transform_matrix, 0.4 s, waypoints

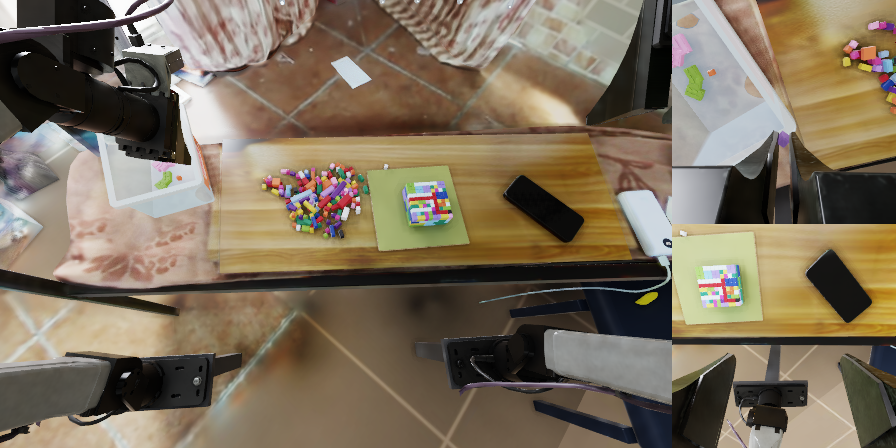R 273 -359 317, 49 -1 -87, -2 -100 0, 87. L 352 235 152, 45 -17 -87, -25 -97 6, 9. Camera 55 2 557, 37 -4 -93, -6 -100 3
right matrix: 0.873 -0.017 0.487 0.273 -0.016 -1.000 -0.007 -0.359 0.487 -0.002 -0.873 0.317; gripper: 0.087
left matrix: 0.854 -0.252 0.455 0.352 -0.192 -0.966 -0.175 0.235 0.483 0.062 -0.873 0.152; gripper: 0.009

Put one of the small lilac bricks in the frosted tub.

right matrix: 0.873 -0.017 0.487 0.273 -0.016 -1.000 -0.007 -0.359 0.487 -0.001 -0.873 0.317
left matrix: 0.842 0.022 0.539 0.369 0.038 -0.999 -0.019 0.308 0.538 0.037 -0.842 0.156; gripper: 0.000
